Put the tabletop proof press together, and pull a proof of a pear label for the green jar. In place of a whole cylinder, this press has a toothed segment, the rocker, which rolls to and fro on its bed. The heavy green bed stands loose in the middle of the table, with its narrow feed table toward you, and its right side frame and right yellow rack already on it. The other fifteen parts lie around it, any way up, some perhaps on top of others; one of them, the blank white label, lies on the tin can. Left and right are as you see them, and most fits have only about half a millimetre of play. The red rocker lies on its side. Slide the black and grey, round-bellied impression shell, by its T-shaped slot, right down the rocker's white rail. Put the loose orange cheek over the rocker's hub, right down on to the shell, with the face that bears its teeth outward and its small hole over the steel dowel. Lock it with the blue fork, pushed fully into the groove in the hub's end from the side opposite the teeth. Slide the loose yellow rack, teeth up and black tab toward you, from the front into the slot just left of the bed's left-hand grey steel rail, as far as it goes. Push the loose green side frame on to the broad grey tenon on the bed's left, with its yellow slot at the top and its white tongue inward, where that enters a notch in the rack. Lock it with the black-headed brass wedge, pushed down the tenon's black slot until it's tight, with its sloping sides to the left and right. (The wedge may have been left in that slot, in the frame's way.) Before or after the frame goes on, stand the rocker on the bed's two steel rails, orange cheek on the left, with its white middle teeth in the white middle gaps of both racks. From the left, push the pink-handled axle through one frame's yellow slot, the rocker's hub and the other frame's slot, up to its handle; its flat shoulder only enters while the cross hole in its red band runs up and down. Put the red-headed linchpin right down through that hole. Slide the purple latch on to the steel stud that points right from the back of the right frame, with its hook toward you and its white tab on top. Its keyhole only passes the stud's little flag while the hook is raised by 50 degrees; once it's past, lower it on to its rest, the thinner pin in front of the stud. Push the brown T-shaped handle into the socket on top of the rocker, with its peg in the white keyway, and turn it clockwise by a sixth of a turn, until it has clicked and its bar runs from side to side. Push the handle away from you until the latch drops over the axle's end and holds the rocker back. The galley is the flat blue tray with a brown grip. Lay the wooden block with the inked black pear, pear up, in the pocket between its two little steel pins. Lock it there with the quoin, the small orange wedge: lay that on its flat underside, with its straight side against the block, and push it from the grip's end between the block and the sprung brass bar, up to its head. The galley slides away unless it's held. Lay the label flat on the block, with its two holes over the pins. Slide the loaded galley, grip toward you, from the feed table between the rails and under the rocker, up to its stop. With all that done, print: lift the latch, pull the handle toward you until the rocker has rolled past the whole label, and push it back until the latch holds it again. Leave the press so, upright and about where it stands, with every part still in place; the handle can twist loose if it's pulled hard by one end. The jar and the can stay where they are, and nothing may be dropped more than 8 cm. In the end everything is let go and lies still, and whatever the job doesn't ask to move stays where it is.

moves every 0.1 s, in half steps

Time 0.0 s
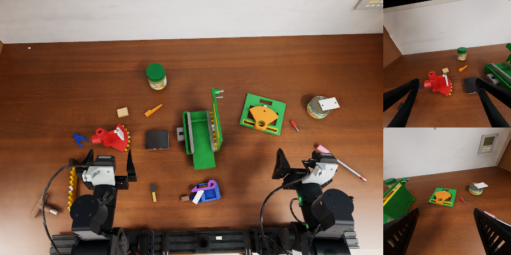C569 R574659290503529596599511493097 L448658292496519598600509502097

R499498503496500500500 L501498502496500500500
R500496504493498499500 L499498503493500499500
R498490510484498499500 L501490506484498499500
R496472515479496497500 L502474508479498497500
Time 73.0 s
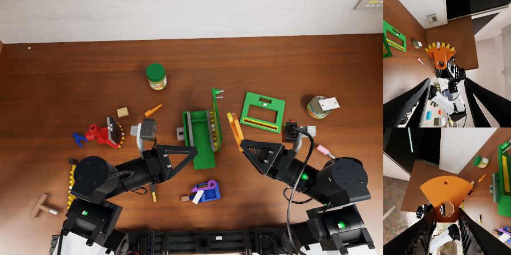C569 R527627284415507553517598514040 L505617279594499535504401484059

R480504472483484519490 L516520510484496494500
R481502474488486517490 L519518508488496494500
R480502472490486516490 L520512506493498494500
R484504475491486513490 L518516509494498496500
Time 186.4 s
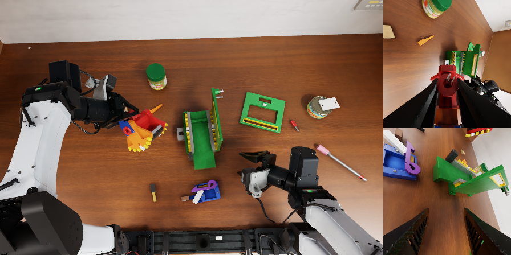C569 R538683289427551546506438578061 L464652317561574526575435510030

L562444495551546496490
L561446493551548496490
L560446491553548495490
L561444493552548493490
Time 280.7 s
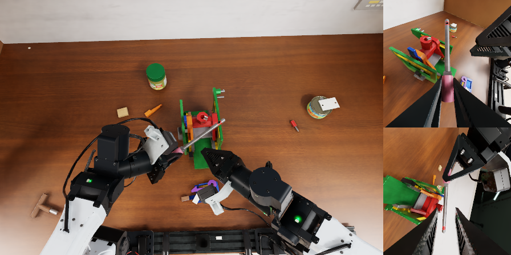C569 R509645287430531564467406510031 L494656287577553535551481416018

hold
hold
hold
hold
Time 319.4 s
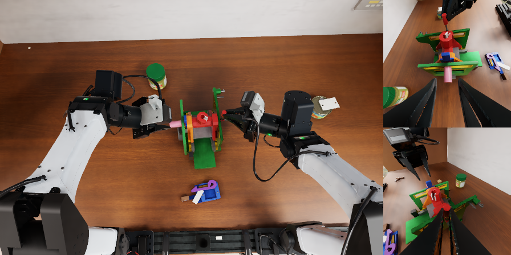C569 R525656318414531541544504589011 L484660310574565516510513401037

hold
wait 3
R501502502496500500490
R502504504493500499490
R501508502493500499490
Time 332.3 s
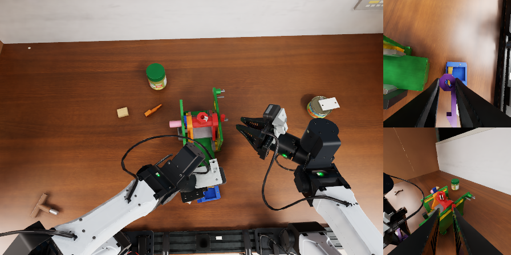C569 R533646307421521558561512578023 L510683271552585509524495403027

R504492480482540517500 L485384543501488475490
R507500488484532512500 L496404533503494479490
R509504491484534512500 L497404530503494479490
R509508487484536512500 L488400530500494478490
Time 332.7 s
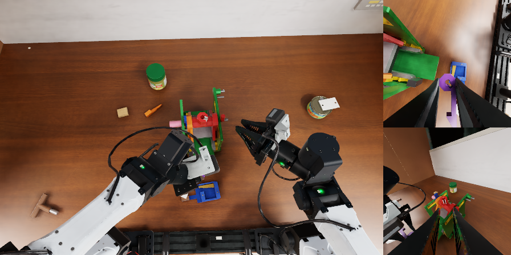C569 R531642303427517567569519570023 L507673274555583509531490406027

R508500481485538516500 L480386536501490475490
R514504491488534512500 L490400531507496477490
R517508494485536511500 L490400527508498479490
R516510492484536512500 L482398526504496480490
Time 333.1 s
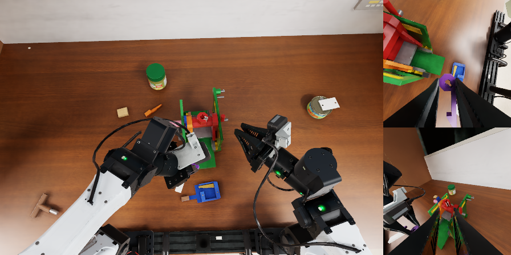C569 R530638300434515574575525561023 L502663278559580510537484409027

R514500487486540513500 L476384533505492478490
R518504496490534511500 L487400528508496479490
R524502500492538511500 L487400524508498479490
R523498498492538511500 L480398523504496480490
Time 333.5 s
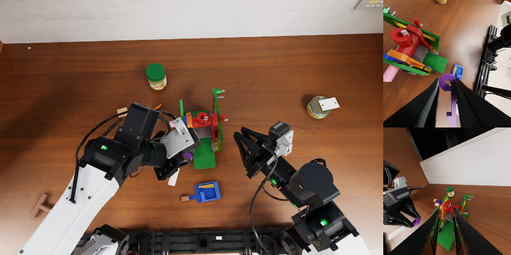C569 R529635296442513580579531552023 L498652282563577512543478412027

R520494491491538513500 L473386533506492480490
R523492498494534512500 L484408527507496481490
R526480499497538512500 L485414525505496482490
R524474495497540512500 L478412524500494482490
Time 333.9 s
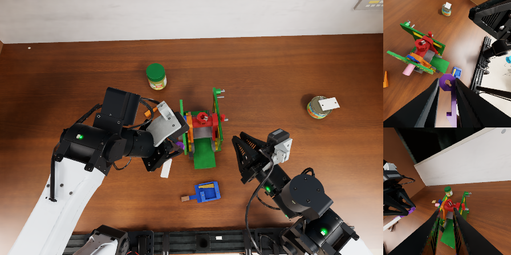C569 R528635293450514585583535543023 L494640286566574514547474416027

R524468491498540514500 L474402530501490479490
R530458488499548521500 L480398536501486475490
R531454485498554523500 L486400540498482472490
R532454489498560523500 L500416542492476469490
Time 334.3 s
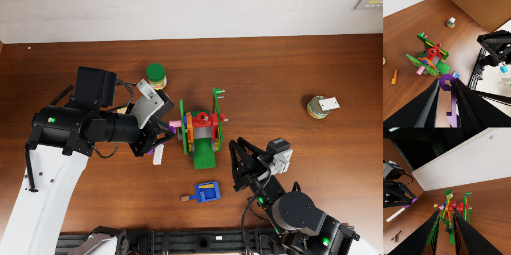C569 R526629288460512591585543532023 L490629293571568519553467422027

R539460497497562521500 L510430540486470465490
R541470512498558519500 L517440541481466465490
R539472521500550518500 L517442541478462464490
R532482525500536513500 L517446541476460463490
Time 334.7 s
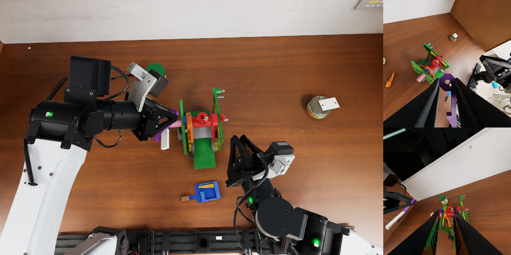C569 R527626290479513597587548512023 L493622301576559528560454434027

R524486522501524511500 L518450538473460462490
R520488515502516510500 L520460533469462462490
R517488508503512507500 L520470528465462463490
R517490503503508505500 L527480525463464464490
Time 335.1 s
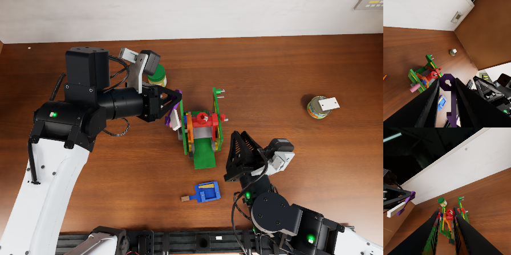C569 R528626292483513598586550508023 L496616310579548539562438452027

R516492501502508504500 L532488525464464466490
R514492502502508504500 L543510522466464470490
R513494500502508504500 L555526518467464472490
R512494501502508504500 L539524508473472480490
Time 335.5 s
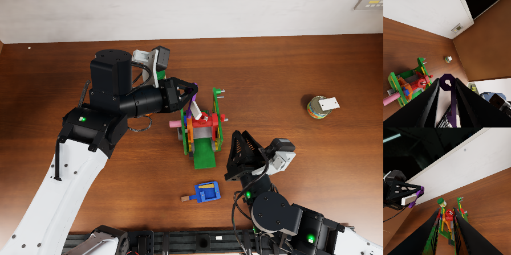C569 R528625292485512598586551507023 L506618315579541545557424469027

R509494500502506504500 L536526505477474484490
R504496500 L544526508485476487490
R503496501 L554534506486478489490
L535530508485480492490
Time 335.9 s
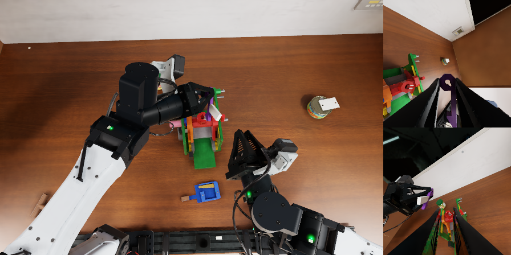C569 R529625292487512598586551505023 L515622315578538549553418479027

L526532512486480493490
L522526514490482494490
L525524510493484494490
L519522508492486497490
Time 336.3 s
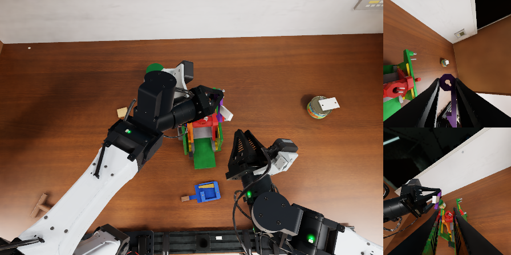C569 R529625292487512598585552505023 L520626317576538552551415487027

L515518508495488498490
L511512508496490497490
L508510507497492499490
L508510507497492499490
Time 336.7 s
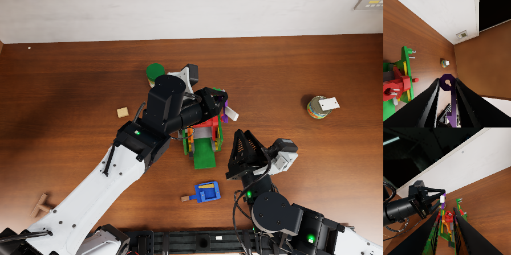C569 R529625292487512598585552505023 L523629317575538554550414491027

L510508506499494498490
L510508506499494498490
L506508504
L502504504
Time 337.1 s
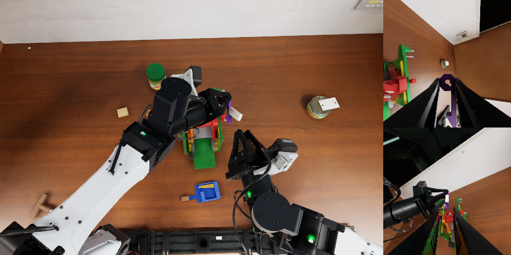C569 R529625292487512598585552505023 L525630317575538555549413492027

L499502503
L497498504
L497498504
hold
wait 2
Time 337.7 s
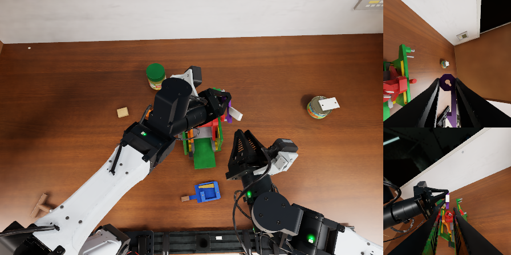C569 R529625292487512598585552505023 L525630318574538555550413493027

R498502514
R498502528
R497504526497500499500
R491510522496496495500
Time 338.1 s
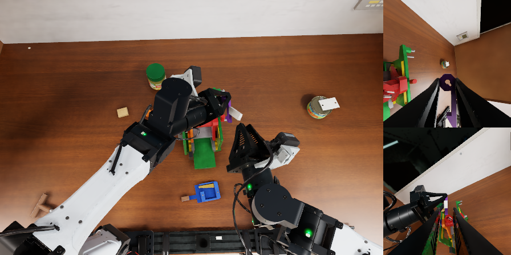C569 R530624296489511599584554503023 L525630318574538555550414493027

R490506520498496496500
R492506521
R492506519
R492508517497496495500
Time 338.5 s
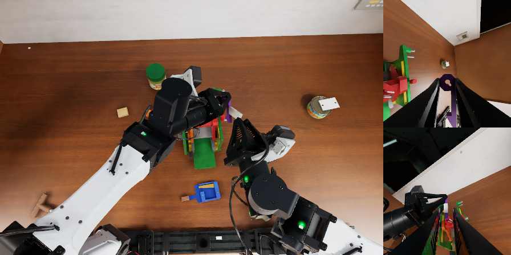C569 R529625299489512599584554503023 L525630318574538555550414493027

R493506514499496494500
R494502516
R494504516499498494500
R494506510499498494500
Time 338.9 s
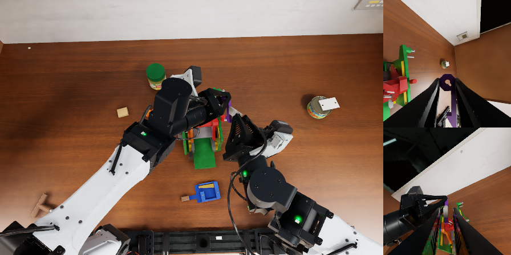C569 R529626302489512599584554503023 L525630318574538555550414493027

R495504504499496494500
hold
hold
hold
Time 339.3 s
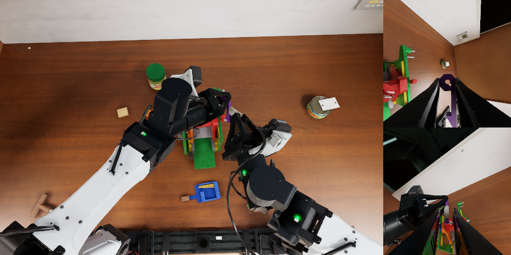C569 R528626302488512599584553503023 L525630318574538555550414493027

hold
hold
R500502500499500498476
R500502500499500498476
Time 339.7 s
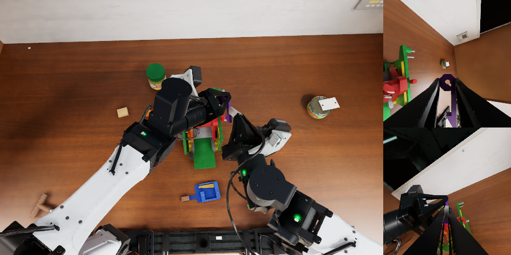C569 R528626302488512598585552504007 L525630318574538555550414493027

R500502500500500500493
R500502500500500500493
R500502500500500500493
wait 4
L500500500500500500522
L500500500500500500522
L500500500500500500518
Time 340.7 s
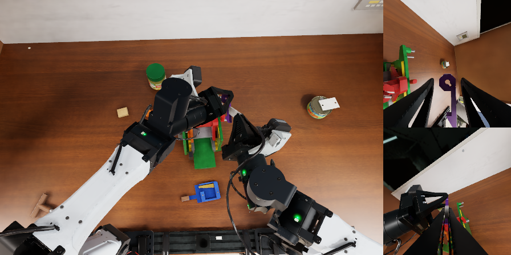C569 R528626302488512598585552504007 L525630318574538555550414493047

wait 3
L499496498
L498492496
L489486492498500501500
L482478484496500502500
L474464477498500501500
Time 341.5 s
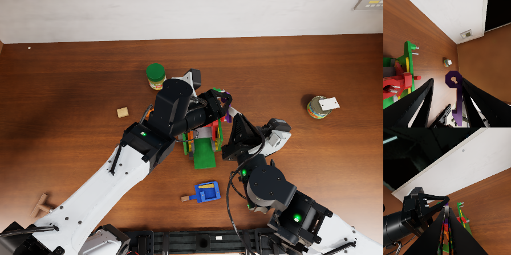C569 R528626302487512598585552505007 L524633316573543553553415497047

L471448476502500499500
L474446483
L477450489506500495500
L479456488505502496500
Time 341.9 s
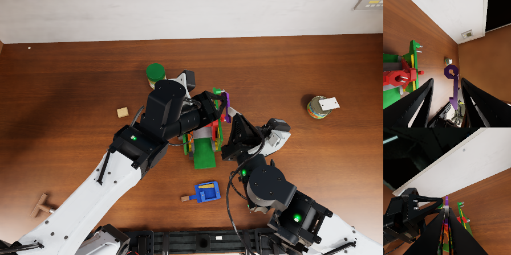C569 R528626302487512598585552505007 L520630314572545554554416498047

L480458485
L482458486503502496500
L485458487505502496500
L486458489505502496500
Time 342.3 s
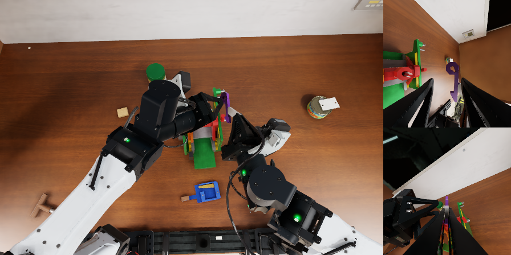C569 R528626302487512598585552505007 L518629312571546553555416500047

L485458487505502496500
L486458489505502496500
L489458492506502495500
L493462494506502493500
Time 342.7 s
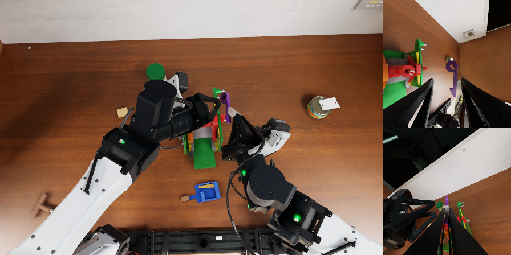C569 R528626302487513598585552505007 L516628311571547553555417500047

L496466495506502493500
L496466495506502495500
L496468495506502495500
L496468495506502495500
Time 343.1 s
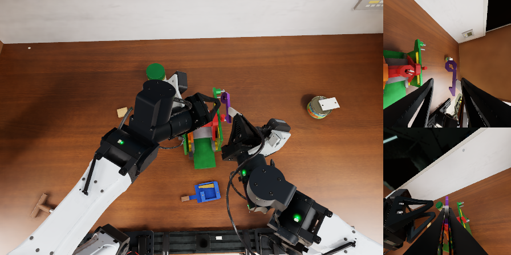C569 R528626302487513598585552504007 L516627311572546553554416499047

L496472497505500496500
L499480498
L500492500
hold
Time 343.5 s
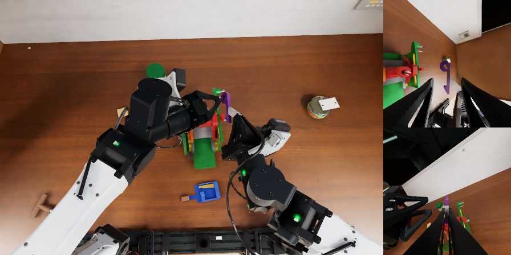C569 R528626302487513598585552504007 L516624310572543554553415497047

hold
hold
R501502506496500497493 L488502497
R502504510491498495493 L477502493500496500500
R502508523484494490493 L452500483500490500500
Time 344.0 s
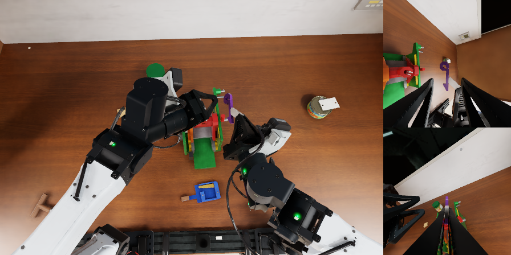C569 R530629303490517598588548500007 L513622310572543555552415498047

R498498532479490492493 L434508472498488501500
R488482526487488500493 L444524476496490502500
R483482530482482500493 L444536476493490503500
R486492540472480493493 L437544474491490504500
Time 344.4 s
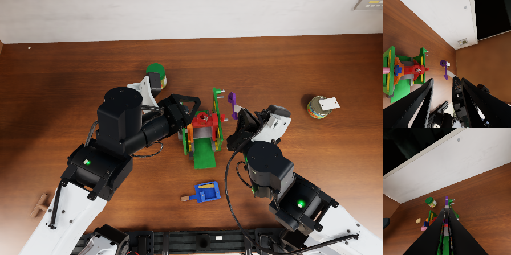C569 R533632309491531595591541495007 L503619307568541561551414500047

R482488533479482497493 L450542477491492504500
R477488535478478495493 L465532481495494503500
R482494542473476489493 L474536483493498503500
R488496554466476485493 L481544489491498504500
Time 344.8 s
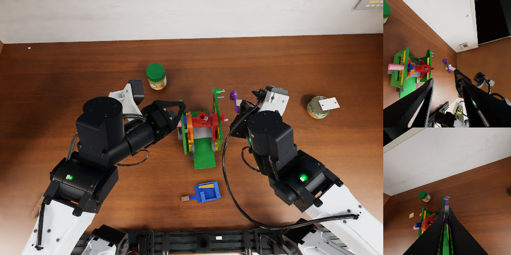C569 R535635316491548587594532492007 L496618304565540565551414502047

R484496554466474485493 L492540493491500504500
R482494555466472485493 L498542496491502504500
R484496554466472485493 L498542496491502504500
R486496555466474485493 L499540498493502503500
